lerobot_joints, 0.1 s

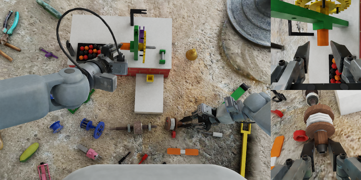R joints -31 52 -60 42 46 33 -58, 281 -163 21, -12 84 -53, 96 -3 -26, 20. L joints 5 -39 69 -109 -6 35 -1, 496 58 257, 64 -40 -66, -71 4 -71, 34. Camera 104 12 1201, 26 0 -97, -1 -100 0
{"right_j1.pos": -31.0, "right_j2.pos": 51.6, "right_j3.pos": -59.9, "right_j4.pos": 41.8, "right_j5.pos": 46.1, "right_j6.pos": 33.3, "right_j7.pos": -58.4, "right_grip.pos": 20, "left_j1.pos": 5.1, "left_j2.pos": -39.1, "left_j3.pos": 69.5, "left_j4.pos": -108.6, "left_j5.pos": -6.2, "left_j6.pos": 34.5, "left_j7.pos": -0.6, "left_grip.pos": 34}

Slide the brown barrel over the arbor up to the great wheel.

{"right_j1.pos": -30.8, "right_j2.pos": 51.1, "right_j3.pos": -59.9, "right_j4.pos": 42.5, "right_j5.pos": 46.1, "right_j6.pos": 33.1, "right_j7.pos": -58.3, "right_grip.pos": 0, "left_j1.pos": 5.1, "left_j2.pos": -39.1, "left_j3.pos": 69.5, "left_j4.pos": -108.6, "left_j5.pos": -6.2, "left_j6.pos": 34.5, "left_j7.pos": -0.6, "left_grip.pos": 35}
